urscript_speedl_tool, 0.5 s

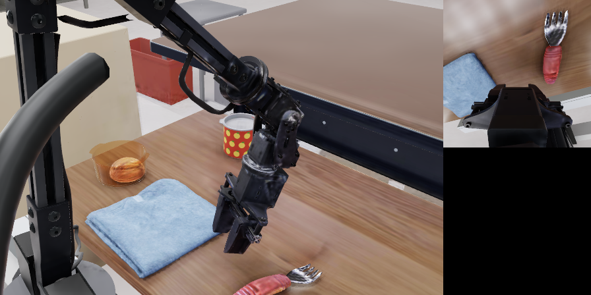R 9 365 431, -33 94 -11, 36 2 -93, 34. Camera 418, 0 50 87, 100 0 0

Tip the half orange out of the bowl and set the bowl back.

speedl(in_tool([-0.120, -0.250, 0.025, 0.29, -0.60, 0.46]), a=5)
rq_move(98)
